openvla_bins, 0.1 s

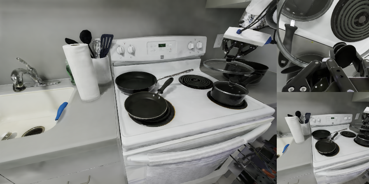R 491 -187 587, 17 55 81, -70 -52 50, 36. Camera 373, -2 -84 -53

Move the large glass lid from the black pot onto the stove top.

122 130 125 128 126 127 0
